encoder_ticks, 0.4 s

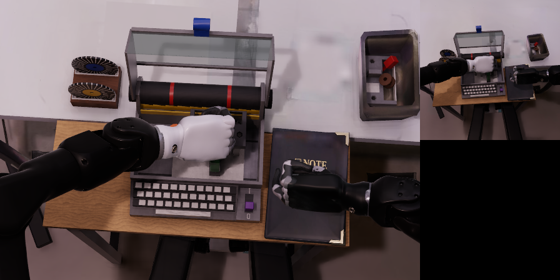R joints -65 -60 79 -12 -88 -6 -30, 432 -166 160, 56 30 -77, -35 93 10, 23, tips -28 93 160, -33 138 175, -34 100 113, -51 109 108, -69 116 101. L joints -92 27 -116 20 40 -4 24, 512 -39 129, 57 -4 -82, -14 -99 -4, 9, tips -11 115 150, -9 156 145, 8 124 97, 22 122 94, 44 125 93. Camera 157 -28 1267, 28 -1 -96, -2 -100 0
1303,1362,2950,1911,1049,1974,1706,23,-28,93,160,-33,138,175,-34,100,113,-51,109,108,-69,116,101,1005,2353,731,2278,2498,2000,2324,9,-11,115,150,-9,156,145,8,124,97,22,122,94,44,125,93

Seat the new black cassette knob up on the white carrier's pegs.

1303,1362,2950,1911,1049,1974,1706,29,-28,94,160,-33,138,175,-34,100,113,-51,109,108,-69,116,101,1019,2344,724,2287,2510,2007,2330,0,-11,115,150,-9,156,145,8,124,97,22,122,94,44,125,93
